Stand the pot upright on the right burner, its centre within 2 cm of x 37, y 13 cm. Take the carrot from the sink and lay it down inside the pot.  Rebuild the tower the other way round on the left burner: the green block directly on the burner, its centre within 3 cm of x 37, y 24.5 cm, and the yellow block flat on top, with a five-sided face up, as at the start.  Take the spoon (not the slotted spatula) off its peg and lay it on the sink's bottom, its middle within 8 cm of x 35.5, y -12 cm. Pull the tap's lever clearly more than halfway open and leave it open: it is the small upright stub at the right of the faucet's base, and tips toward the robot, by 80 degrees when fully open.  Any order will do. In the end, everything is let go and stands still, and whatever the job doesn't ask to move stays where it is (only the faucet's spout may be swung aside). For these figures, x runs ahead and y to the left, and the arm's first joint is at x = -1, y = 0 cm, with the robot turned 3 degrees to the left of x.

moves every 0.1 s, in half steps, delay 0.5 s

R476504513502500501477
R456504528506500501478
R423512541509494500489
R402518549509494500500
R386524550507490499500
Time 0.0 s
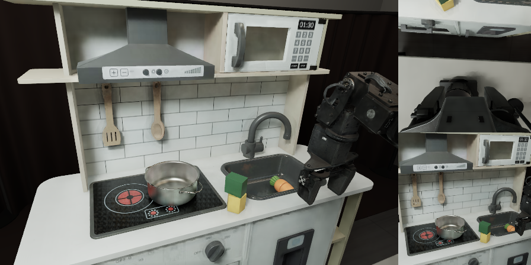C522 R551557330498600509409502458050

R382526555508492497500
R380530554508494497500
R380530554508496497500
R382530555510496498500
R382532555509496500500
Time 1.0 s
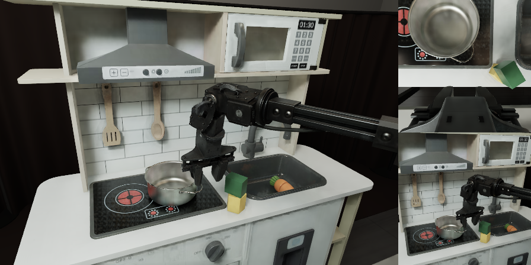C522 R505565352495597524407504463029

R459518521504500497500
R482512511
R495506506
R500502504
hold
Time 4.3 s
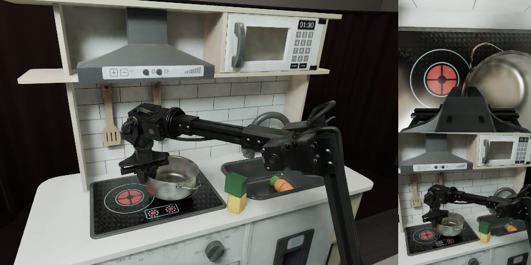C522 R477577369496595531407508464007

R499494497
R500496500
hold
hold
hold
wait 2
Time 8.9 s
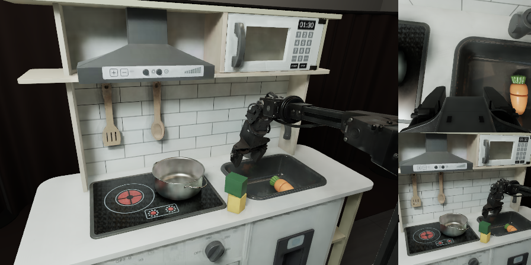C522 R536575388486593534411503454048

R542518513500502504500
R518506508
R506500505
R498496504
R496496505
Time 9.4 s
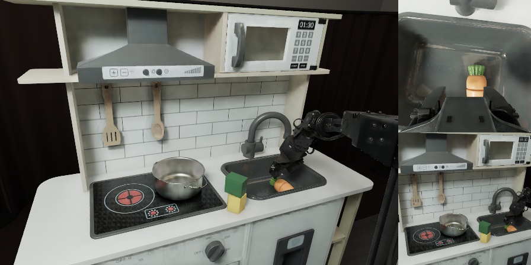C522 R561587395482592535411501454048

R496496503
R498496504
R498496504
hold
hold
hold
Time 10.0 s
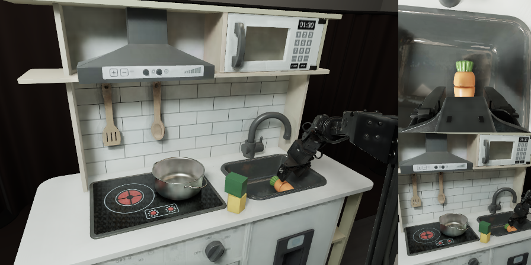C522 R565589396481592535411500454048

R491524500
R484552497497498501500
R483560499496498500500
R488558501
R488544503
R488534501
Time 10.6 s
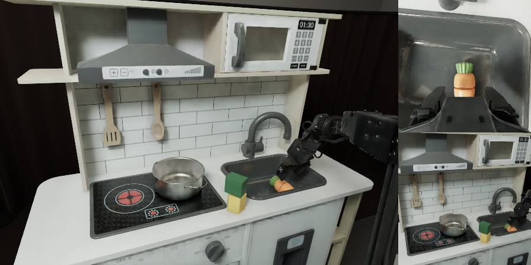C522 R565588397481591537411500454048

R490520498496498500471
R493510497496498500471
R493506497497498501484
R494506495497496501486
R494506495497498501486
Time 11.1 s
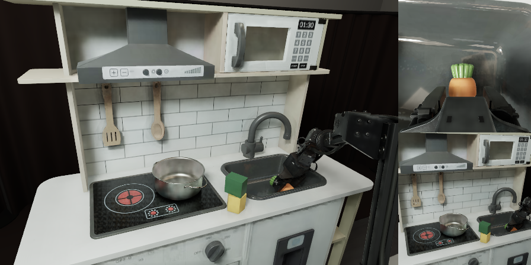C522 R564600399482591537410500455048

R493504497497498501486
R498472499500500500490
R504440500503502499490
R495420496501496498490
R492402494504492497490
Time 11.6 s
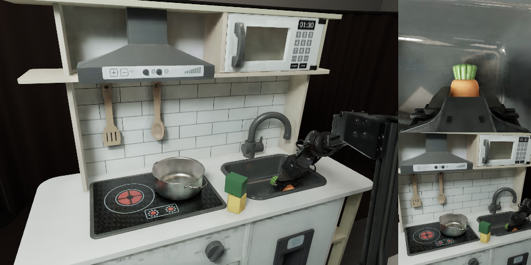C522 R564601399481591537411500455035

R461412489508480497490
R432426479508466497490
R407430472504456500490
R396430471504454500490
R406438474504460500490
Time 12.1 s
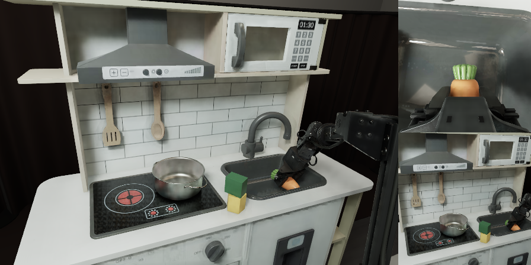C522 R563590397480592533412497453035

R419446475504464500490
R445460481504474500490
R463470485504482500490
R484480492503490499490
R493486497
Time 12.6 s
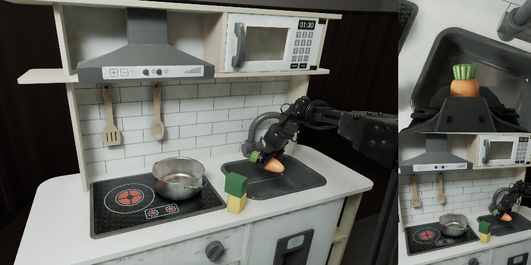C522 R545577392471592527428498430035

R499488497
R499490497
R499490497
R499490497
R501492498
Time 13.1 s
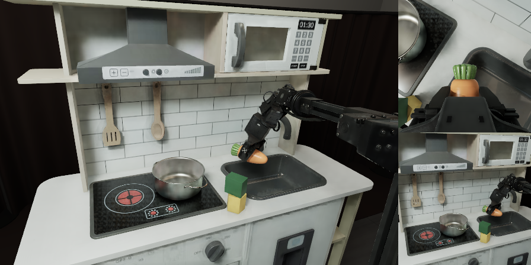C522 R534571389467592523440499420035

R501494498
hold
hold
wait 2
R479504492500502500490
R456508486498504499490
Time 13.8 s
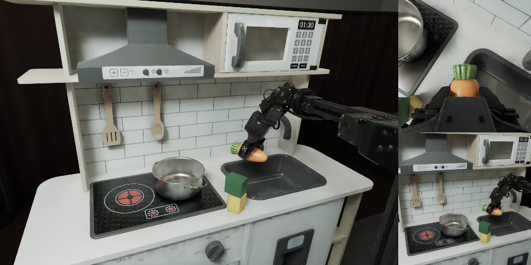C522 R534570389467591523441499419034

R414504480
R385500477
R368498471503494499490
R367498469504494500490
R385506473
R403510477
R440540487498498499490
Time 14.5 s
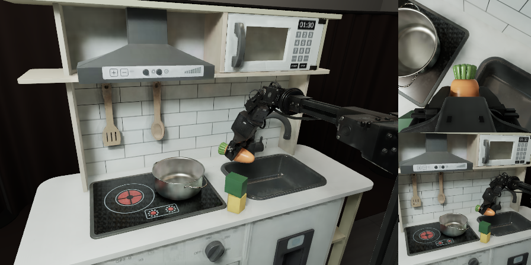C522 R523569385468592523439498421034

R468568492496498498490
R489570499
R497564501496500498490
R499550502
R500540500
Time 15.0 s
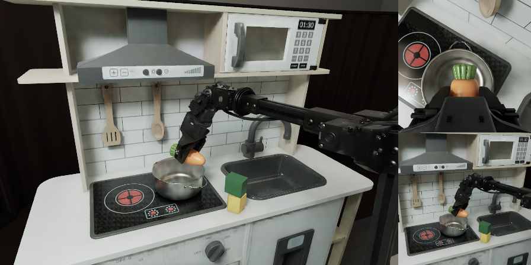C522 R496568378466591524441500419034

R499526502498500499514
R500516500498500499512
R499512502498502499508
R499510502
R500510500
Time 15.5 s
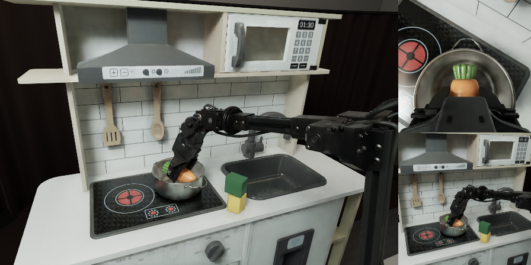C522 R493580378467591524441500419034

R500510500
R499508502
R500506500
hold
hold
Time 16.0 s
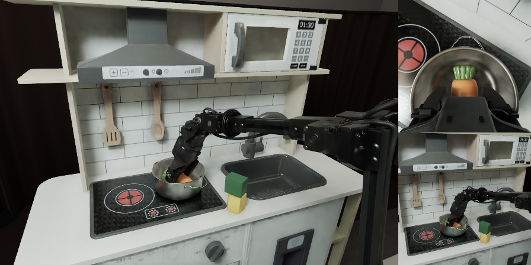C522 R493582378467591524441500419045

hold
R501470498
R501438494504500502500
R512426493
R522422490504502502500
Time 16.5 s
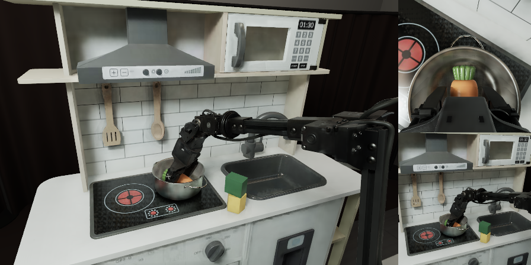C522 R493583379468592524441500419045

R550446477501500498500
R574468464497496496500
R597472457495498496500
R610468459497500496500
R597466462499500497500
R582470466
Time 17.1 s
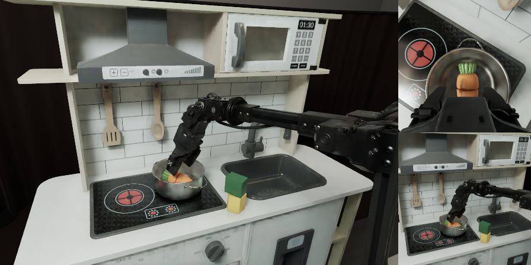C522 R496571375467592523442499419045

R560478475500502500500
R543484483
R524490491
R512492497
R506496496
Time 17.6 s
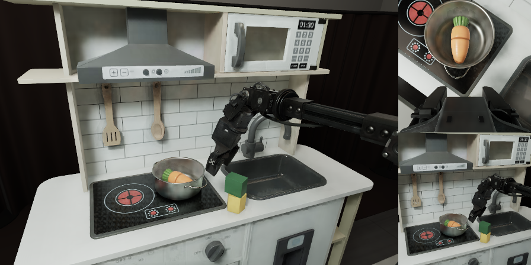C522 R516567366471594518445499416045

R506496496
R506494496
R506496496
R504496497
hold
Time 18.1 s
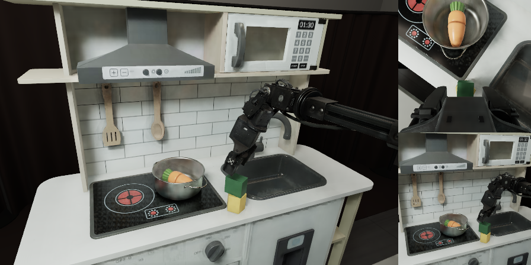C522 R523565364471594518445499417045

hold
hold
hold
R501524503
R499548506499498497500
R499550506
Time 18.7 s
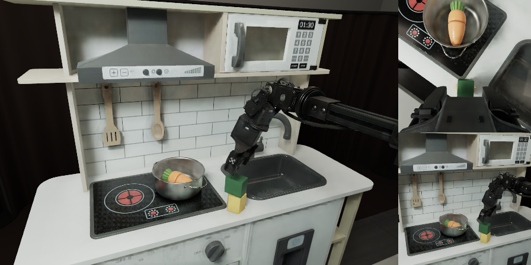C522 R524564363471594518445499417045

R498546504
R498540504
R496532503
R496520503500500500469
R496510503500500500469
R496504505502500501482
R498504504502500501489
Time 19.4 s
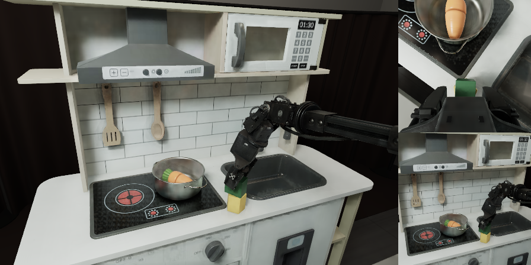C522 R524573363472594518445500416045

R498506504500500500489
R498506504500500500489
R487476500
R478448496503500499490
R470452497
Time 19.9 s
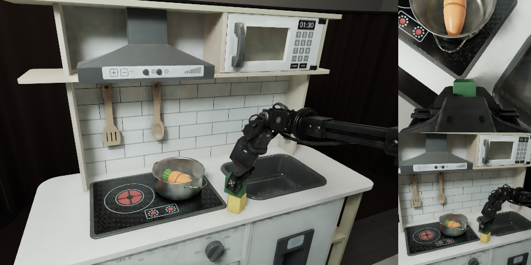C522 R524576363472594518445499416026

R463470494501496498490
R478486494
R493496497
hold
hold
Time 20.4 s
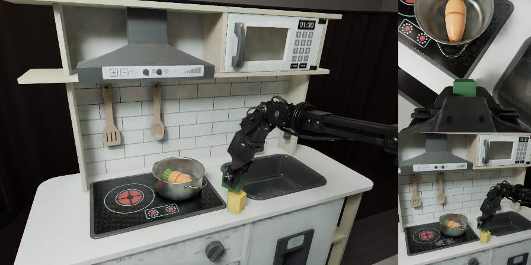C522 R522571363471594518444499417026

hold
hold
hold
hold
hold
hold
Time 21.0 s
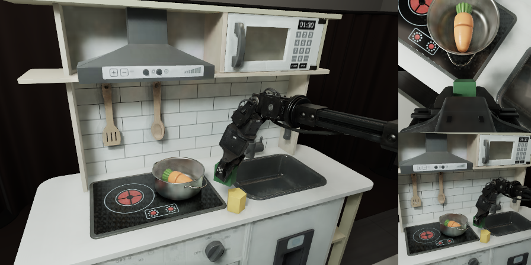C522 R518569362471594518445499417026

R479492492
R458484485
R424474473
R403470468
R381488480502492501490
R370508495502492501490
R373536516
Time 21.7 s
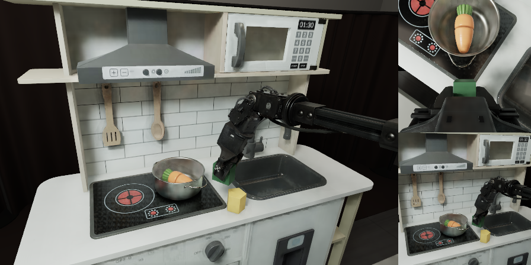C522 R515567361472594518444499417026

R380554530
R392564538
R401564538
R427562530
R448562522
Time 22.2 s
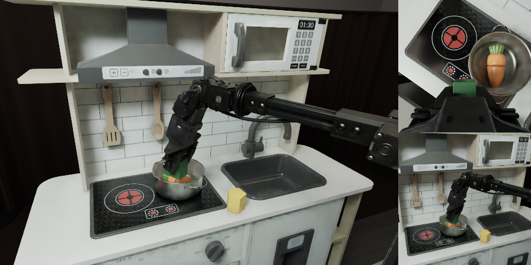C522 R487564359471594518445499417026

R477554511
R497548505498500499490
R501532503
R501524503
R501514503
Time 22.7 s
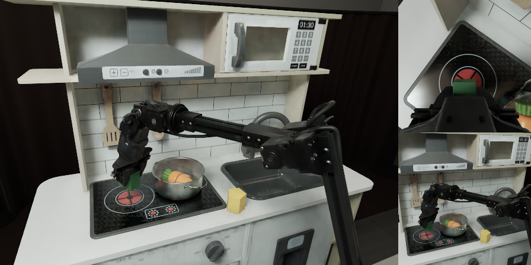C522 R467577366472594517446499416026

R501506503
hold
hold
R501502503502500501518
R501502503502500501518
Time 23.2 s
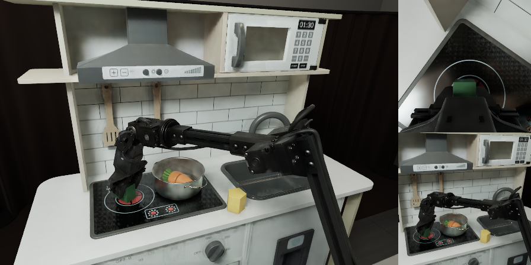C522 R465584368472594517445499416026

R508472502501502503512
R513440500
R517416497503502504500
R518400495505504504500
R539430492506516505507
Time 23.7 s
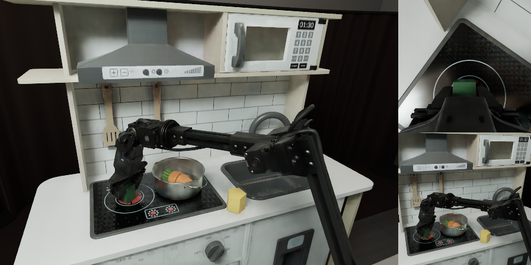C522 R465585368472594518445499416036

R557464491508526506507
R589486484514540507500
R614496483519554511500
R629494479521560512500
R632494478523562513500
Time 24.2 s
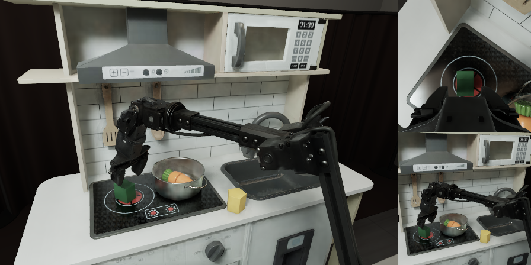C522 R468572366472594518444500417044

R630498477523560513500
R628498476523558513500
R611498479520550509500
R596498483516544508500
R569498488511530505500
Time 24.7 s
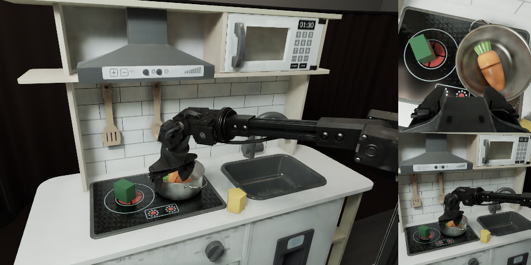C522 R494573362481589541413504451049

R550498492507522503500
R528496497505514503500
R514496498
R509496500
R506496501
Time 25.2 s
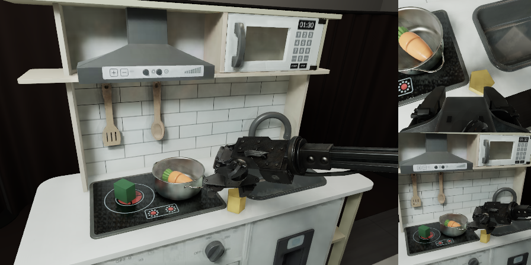C522 R520576357498581559400501495049

R506496501
R506496501
R504498500
R504498500
hold
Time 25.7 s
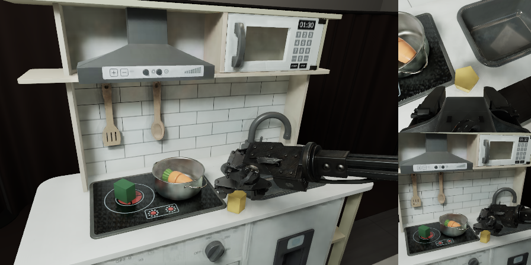C522 R525576356501579561400499502049

hold
hold
hold
R498520514
R495540529498498499500
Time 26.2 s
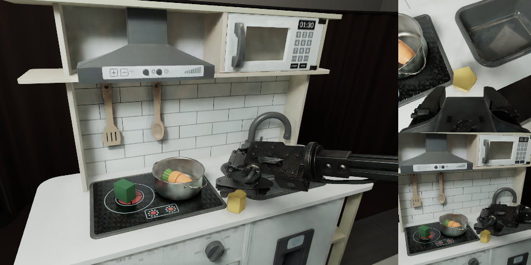C522 R525575356502579561400499503049

R497546534
R501546531
R500534529
R497522525499500502500
R497512516499500502477
R497506507500500500477
R494504504499498502488
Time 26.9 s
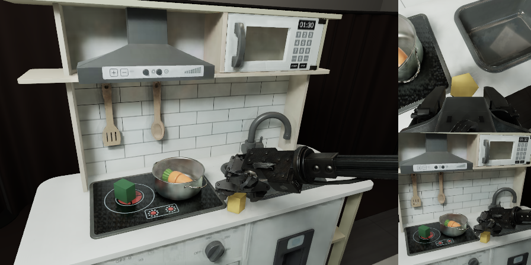C522 R526581361502579562400499503049

R495504502499498502489
R495502502499500502489
R494502504499500502489
R489476495499498502490
R484452488500496500490
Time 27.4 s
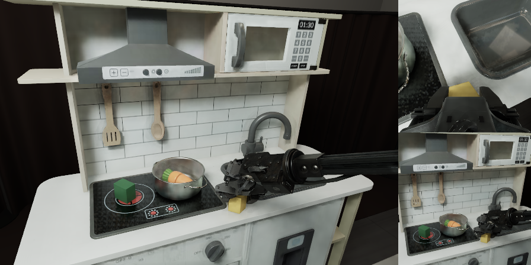C522 R526584365502579561400500504038

R475430488
R466422488
R469440490
R476458491
R488478492
R494488495
R496494494
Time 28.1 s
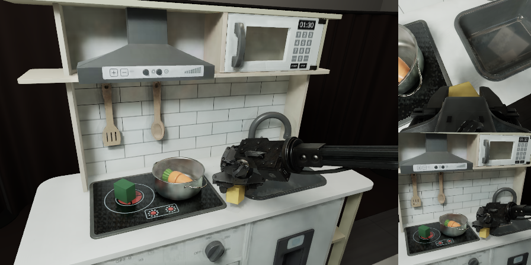C522 R524576364504580561400501505038

R496494494
R498494495
R498494495
R497494496
R498496499
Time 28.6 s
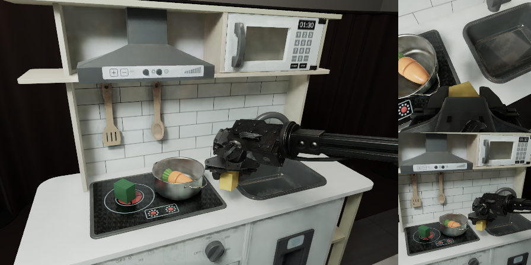C522 R520570364503579561400500504038

hold
hold
hold
R474494503
R448486507
R407482510499496497490
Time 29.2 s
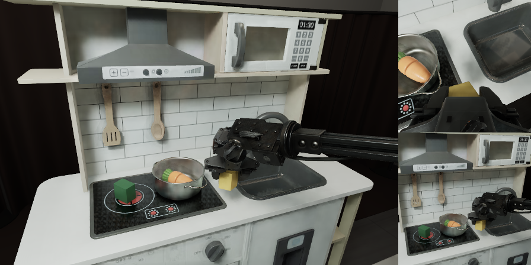C522 R520569363502579561400500504038

R378484511498494495490
R360496512497494496490
R357508513498494495490
R362528513499494493490
R366540513498494495490
R394550510499494493490
R421554509499496493490
